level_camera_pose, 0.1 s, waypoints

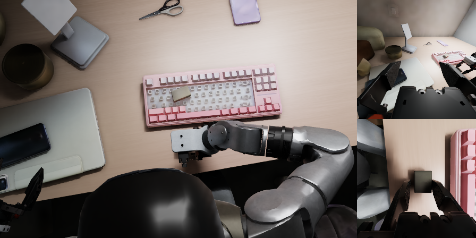R 20 720 86, -50 87 -5, -9 0 100, 39. L -303 537 26, 25 25 94, 97 -11 -22, 82. Camera 735, 0 98 22, 100 0 0
R505680272450587495491500600039 L424634256525525594597489478082

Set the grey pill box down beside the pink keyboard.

R505680272450587495491501600039
